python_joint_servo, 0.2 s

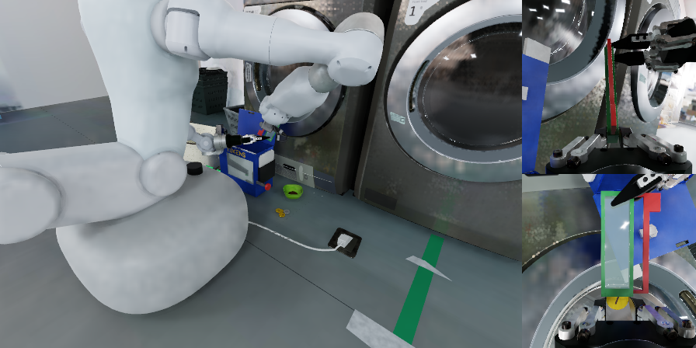R joints 14 24 -86 121 -88 -28 -22, 502 -102 417, 81 50 -31, -37 84 41, 28. L joints 39 -56 39 -77 -57 -36 22, 457 -66 310, 54 -83 13, -83 -49 26, 13. Camera -395 -740 728, 67 56 -49, 64 -77 0
right.servo_j([0.242, 0.416, -1.501, 2.112, -1.538, -0.482, -0.381])
right.gripper.move(0.028)
left.servo_j([0.685, -0.970, 0.680, -1.335, -0.991, -0.630, 0.377])
left.gripper.move(0.013)

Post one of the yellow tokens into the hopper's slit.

right.gripper.move(0.022)
left.gripper.move(0.000)
